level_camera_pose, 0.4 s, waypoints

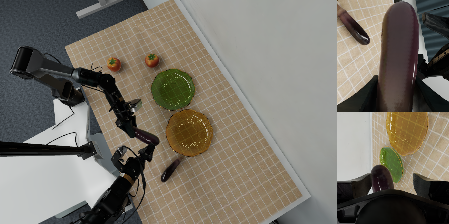R -82 697 11, 43 59 68, -45 80 -41, 75. L -140 695 80, 41 40 -82, -10 -87 -48, 32. Camera 942, 0 97 23, 100 0 0
R479674253543559568455580459075 L465674270541540418490413452032

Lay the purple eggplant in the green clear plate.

R489686244544574552419557487076 L467688283534574442510436424025
